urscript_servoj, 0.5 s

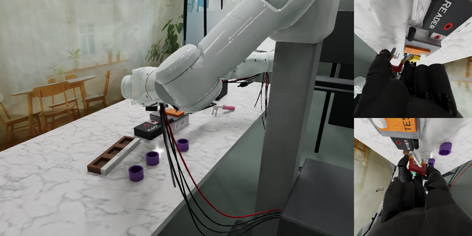R joints -77 -59 47 -100 -77 -31 -11, 359 62 157, -14 66 -74, -56 -67 -49, 28, tips 2 -118 200, 2 -158 199, -9 -122 125, 3 -126 100, 12 -121 79. L joints 57 -41 -32 -87 44 -41 2, 391 70 123, -39 -51 -77, 74 -67 7, 49, tips -33 108 222, -26 168 204, -22 125 120, -8 126 111, 4 126 102. Camera -162 904 496, 50 -77 -39, -84 -54 -1
servoj([-1.3496, -1.0234, 0.8158, -1.7409, -1.3441, -0.5410, -0.1960]) # right
rq_move(182) # right
set_thumb([0.002, -0.118, 0.200]) # right
set_index([0.002, -0.158, 0.199]) # right
set_middle([-0.009, -0.122, 0.125]) # right
set_ring([0.003, -0.126, 0.100]) # right
set_little([0.012, -0.121, 0.079]) # right
servoj([0.9894, -0.7185, -0.5671, -1.5256, 0.7670, -0.7221, 0.0405]) # left
rq_move(122) # left
set_thumb([-0.033, 0.108, 0.222]) # left
set_index([-0.026, 0.168, 0.204]) # left
set_middle([-0.022, 0.125, 0.120]) # left
set_ring([-0.008, 0.126, 0.111]) # left
set_little([0.004, 0.126, 0.102]) # left

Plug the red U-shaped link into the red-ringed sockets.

servoj([-1.3466, -1.0369, 0.8045, -1.7071, -1.3689, -0.5355, -0.2329]) # right
rq_move(218) # right
set_thumb([0.008, -0.124, 0.196]) # right
set_index([0.005, -0.151, 0.195]) # right
rq_move(159) # left
